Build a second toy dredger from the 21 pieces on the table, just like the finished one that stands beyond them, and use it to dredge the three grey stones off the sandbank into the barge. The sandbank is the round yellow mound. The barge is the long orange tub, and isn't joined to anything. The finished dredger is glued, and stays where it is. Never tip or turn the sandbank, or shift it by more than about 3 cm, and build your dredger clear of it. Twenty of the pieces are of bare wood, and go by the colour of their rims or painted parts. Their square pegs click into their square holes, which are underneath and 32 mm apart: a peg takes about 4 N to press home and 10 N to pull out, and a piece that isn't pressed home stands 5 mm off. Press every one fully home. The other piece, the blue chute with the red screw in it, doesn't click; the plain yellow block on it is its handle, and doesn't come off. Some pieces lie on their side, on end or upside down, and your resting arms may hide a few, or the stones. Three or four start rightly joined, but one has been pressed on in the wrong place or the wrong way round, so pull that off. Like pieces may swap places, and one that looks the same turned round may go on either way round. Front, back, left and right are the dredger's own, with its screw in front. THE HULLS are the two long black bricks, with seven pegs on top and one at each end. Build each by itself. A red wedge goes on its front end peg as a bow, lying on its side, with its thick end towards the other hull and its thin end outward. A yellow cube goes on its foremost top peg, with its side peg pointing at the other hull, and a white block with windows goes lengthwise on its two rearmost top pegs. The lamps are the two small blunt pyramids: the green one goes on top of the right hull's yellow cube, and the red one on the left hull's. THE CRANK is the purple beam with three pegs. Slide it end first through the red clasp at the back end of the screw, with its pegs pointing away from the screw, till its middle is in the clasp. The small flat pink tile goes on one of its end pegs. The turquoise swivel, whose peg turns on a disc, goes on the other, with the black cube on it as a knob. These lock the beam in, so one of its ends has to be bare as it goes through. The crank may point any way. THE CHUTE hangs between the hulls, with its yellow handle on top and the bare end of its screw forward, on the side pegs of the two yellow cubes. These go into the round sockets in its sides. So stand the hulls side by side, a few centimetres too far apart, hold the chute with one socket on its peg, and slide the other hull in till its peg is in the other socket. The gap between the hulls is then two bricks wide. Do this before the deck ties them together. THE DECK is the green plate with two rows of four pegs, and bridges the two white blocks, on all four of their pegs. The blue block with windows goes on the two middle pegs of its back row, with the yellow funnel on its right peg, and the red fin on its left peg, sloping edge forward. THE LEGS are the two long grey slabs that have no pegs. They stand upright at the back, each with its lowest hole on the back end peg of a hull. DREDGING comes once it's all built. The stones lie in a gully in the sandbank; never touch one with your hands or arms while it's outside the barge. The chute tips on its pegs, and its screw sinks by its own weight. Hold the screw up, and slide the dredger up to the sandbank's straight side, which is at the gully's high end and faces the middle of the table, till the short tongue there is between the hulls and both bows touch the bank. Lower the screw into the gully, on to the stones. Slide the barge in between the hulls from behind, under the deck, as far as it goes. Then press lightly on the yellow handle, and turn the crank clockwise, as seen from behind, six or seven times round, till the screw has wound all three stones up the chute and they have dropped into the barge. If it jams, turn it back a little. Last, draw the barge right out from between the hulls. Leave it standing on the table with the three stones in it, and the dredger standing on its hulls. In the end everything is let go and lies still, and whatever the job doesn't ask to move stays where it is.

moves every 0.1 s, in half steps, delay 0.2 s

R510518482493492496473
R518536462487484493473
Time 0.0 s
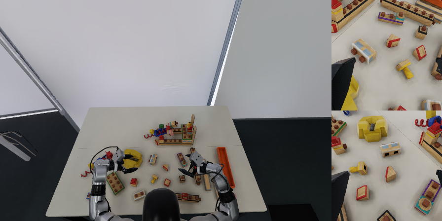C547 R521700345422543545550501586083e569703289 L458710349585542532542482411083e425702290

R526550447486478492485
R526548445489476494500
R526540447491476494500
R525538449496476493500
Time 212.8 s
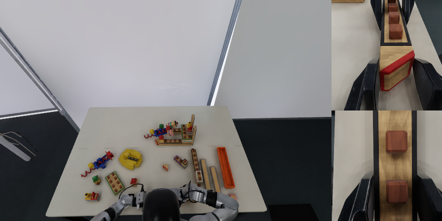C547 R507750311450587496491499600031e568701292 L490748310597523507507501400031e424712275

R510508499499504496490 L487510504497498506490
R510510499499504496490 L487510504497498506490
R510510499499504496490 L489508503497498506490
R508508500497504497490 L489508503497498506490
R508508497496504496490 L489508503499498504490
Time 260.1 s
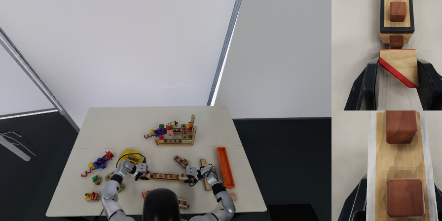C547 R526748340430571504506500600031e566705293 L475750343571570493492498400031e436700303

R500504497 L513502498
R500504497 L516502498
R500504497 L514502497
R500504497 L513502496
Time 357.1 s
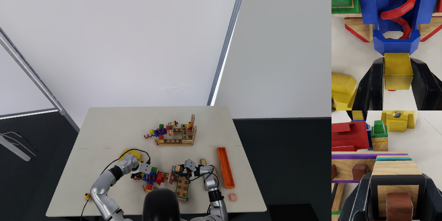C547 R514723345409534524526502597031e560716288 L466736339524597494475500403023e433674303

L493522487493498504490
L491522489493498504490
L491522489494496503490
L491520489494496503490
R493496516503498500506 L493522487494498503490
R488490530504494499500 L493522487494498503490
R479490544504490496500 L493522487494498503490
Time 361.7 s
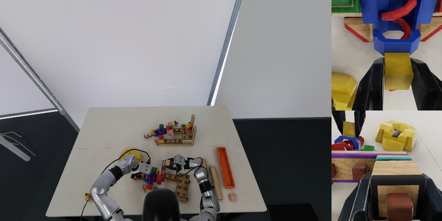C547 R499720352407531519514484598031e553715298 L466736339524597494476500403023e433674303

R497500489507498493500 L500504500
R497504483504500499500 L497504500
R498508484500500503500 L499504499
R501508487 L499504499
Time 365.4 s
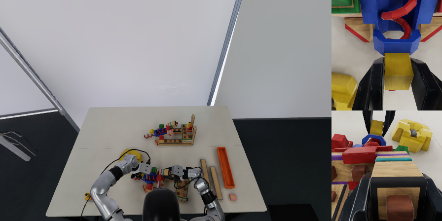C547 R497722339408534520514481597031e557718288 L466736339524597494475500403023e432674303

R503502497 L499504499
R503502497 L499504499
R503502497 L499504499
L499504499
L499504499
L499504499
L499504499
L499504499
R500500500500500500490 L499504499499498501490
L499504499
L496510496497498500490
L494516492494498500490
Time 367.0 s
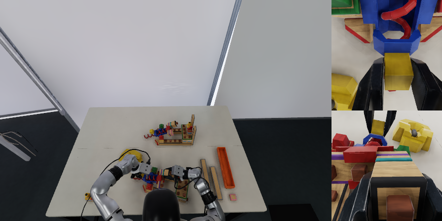C547 R497722339408534520514481597031e557718288 L466736339525597494474500403023e432675303

R500500500
L497504497
hold
hold
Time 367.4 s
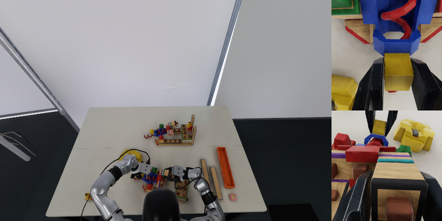C547 R497722338408534519513482597036e557718288 L466737339526596494474501404023e432675303

hold
R520492497 L497508494497500503490
R541484495 L496512493494500503490
R576476491500504492500 L493516490494498503490
R598468492500510483500 L493520487493498504490
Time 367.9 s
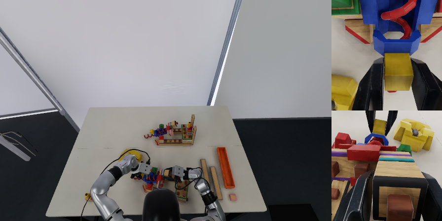C547 R498722338408534519514482597036e558718287 L466737339526596494474501404023e432675303

R617482498498522459518 L493518487493498504490
R626496509498532442518 L493518487493498504490
R636512513495532428510 L493518487493498504490
R642522513492528425500 L493518487494498503490
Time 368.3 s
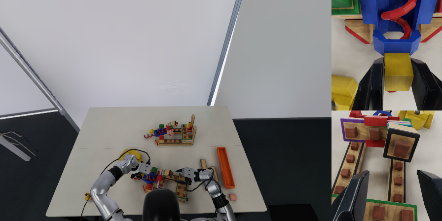C547 R515720333416550520513484598050e568710282 L466737339526596493473501404023e432675303

R646530506488518424500 L493518487494498503490
R648532497485508424500 L493518487493498504490
R650534487481498428500 L491518489493498504490
R648536480477490432500 L491518489493498504490
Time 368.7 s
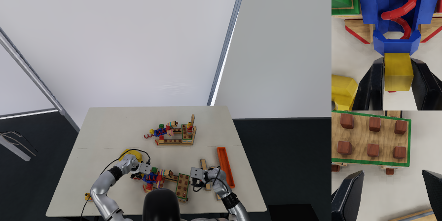C547 R537725331448583519515487598055e575696279 L466737339526596494473501404023e432675303

R647532473478488442500e504438493 L493518487494498503490
R648528469481486448500e500442492 L493518487494498503490
R645522466488490460500 L493518487493498504490
R638520468496492470500 L491518489493498504490
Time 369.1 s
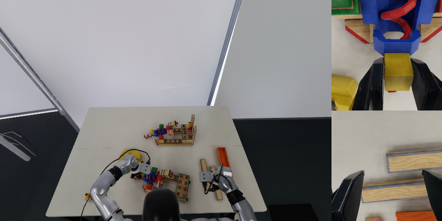C547 R556731326478598501504499600055e576687278 L466737339526596494473501404023e432675303

R631510475505498477500 L491518489493498504490
R617500489515500484500 L493518487494498503490
R592498501521504490500 L493518487494498503490
R575500506523506494500 L493518487493498504490
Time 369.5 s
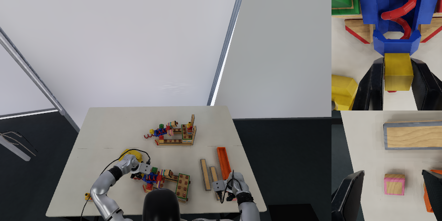C547 R579738315497599488499512599055e576679275 L466737339526596494473501404023e432675303

R550494512518504496500 L491518489493498504490
R533490515514504494500 L491518489493498504490
R521488515510502493500 L493518487493498504490
R519488515510504493500 L493518487493498504490
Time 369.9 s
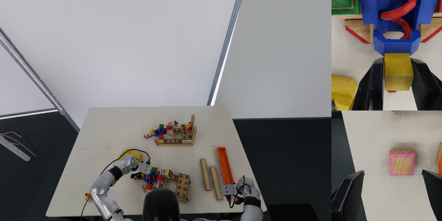C547 R590740313497600494500506600055e577680274 L466737339526596494473501404023e432675303

R519486515510504493500 L493518487494498503490
R519486515508502491500 L493518487494498503490
R516488513507502493500 L493518487493498504490
R511494508504502496500 L491518489493498504490
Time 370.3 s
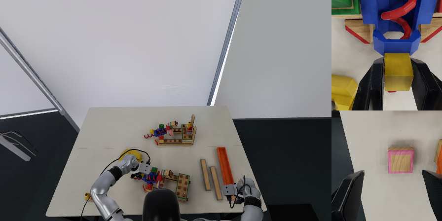C547 R591740313498600496500504600055e577680274 L466737339526596494473501404023e432675303

R507496504 L491518489493498504490
L493518487493498504490
L493518487493498504490
L493518487494498503490
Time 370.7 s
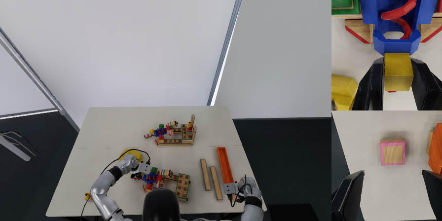C547 R593739315501600499502501600055e577680274 L466737339526596494473501404023e432675303

L493518487494498503490
R499516501500496500500 L493518487493498504490
R499532504500492500500 L491518489493498504490
R501542504500490500500 L491518489493498504490
R504546499496492499500 L493518487493498504490
R504542493496496499500 L493518487493498504490
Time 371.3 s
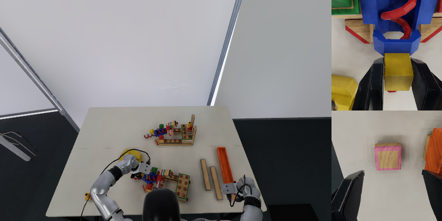C547 R592742316500600501499499600055e577683274 L466737339526596494473501404023e432675303

R504536493 L493518487493498504490
R503528494 L493518487494498503490
R499524499 L493518487494498503490
R499514499 L493518487493498504490
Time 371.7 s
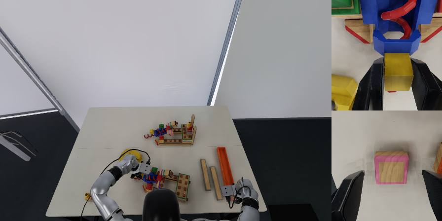C547 R593749316500600500497500600055e577688275 L466737339526596494474501404023e432675303

R499508499 L491518489493498504490
R497504500500498500464 L491518489493498504490
R497504500500498500464 L493518487494498503490
R497504500499498501477 L493518487493498504490
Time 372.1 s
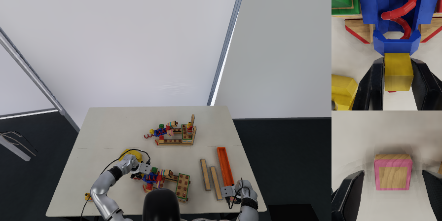C547 R593751316501600499497501600049e577690276 L466737339526596494474501404023e432675303

R496502499499498501489 L493518487493498504490
R496502499499498501489 L491518489493498504490
R497502497500500500489 L493518487494498503490
R499480499 L493518487493498504490
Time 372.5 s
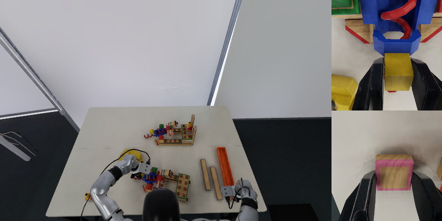C547 R593751316501600500496500600031e577690276 L466737339526596494474501404023e432675303

R499456499 L493518487493498504490
R465438507504494516490 L491518489493498504490
R429430520513486530490 L493518487493498504490
R386444528517482542490 L493518487494498503490
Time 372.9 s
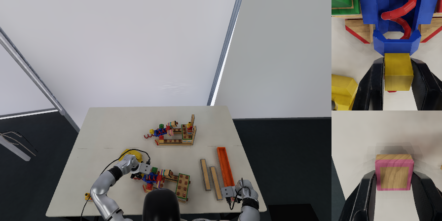C547 R593747314501600498496502600031e577686275 L466737339526596494474501404023e432675303

R362454538519484549490 L493518487494498503490
R348460544516490552490 L493518487493498504490
R349460542512496554490 L491518489493498504490
R355454537503502557490 L491518489493498504490
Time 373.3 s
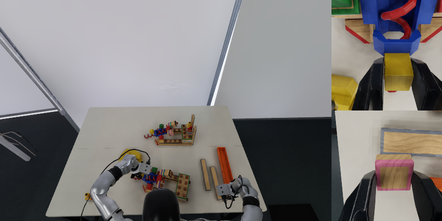C547 R576738316479598502487495599031e577679273 L466737339526596494474501404023e432675303

R357446534496508561490 L493518487493498504490
R364442521486516562490 L493518487493498504490
R369440514479520564490 L493518487494498503490
R367440507482522561490 L493518487494498503490
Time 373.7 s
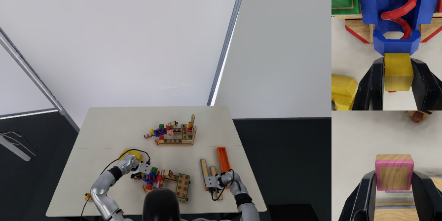C547 R551730324448585506492488599030e577682275 L466737339526596494474501404023e432675303

R361444501486520557490 L494518489493500504490
R360458488493516544490 L491518489493498504490
R357464486503514534490 L491518489493498504490
R371484483507510521490 L493518487494498503490
